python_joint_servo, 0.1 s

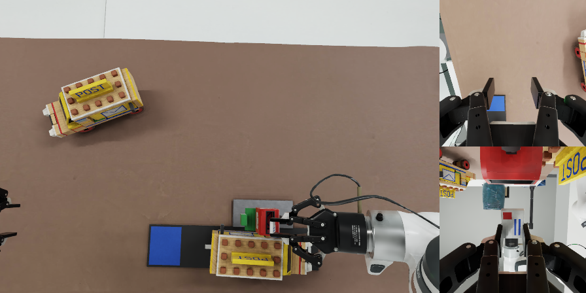R joints -18 -29 23 -150 86 98 57, 376 -119 282, 3 94 -34, -100 2 -2, 26. L joints 7 -31 -8 -132 -5 101 -84, 392 410 291, 0 0 -100, 100 -2 0, 52. Camera 450 10 878, 15 -2 -99, 0 -100 2
right.servo_j([-0.315, -0.507, 0.404, -2.625, 1.498, 1.716, 1.002])
right.gripper.move(0.026)
left.servo_j([0.121, -0.545, -0.138, -2.299, -0.080, 1.768, -1.473])
left.gripper.move(0.052)

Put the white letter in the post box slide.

right.servo_j([-0.310, -0.472, 0.416, -2.623, 1.531, 1.723, 0.986])
right.gripper.move(0.000)
left.servo_j([0.120, -0.545, -0.138, -2.299, -0.080, 1.768, -1.475])
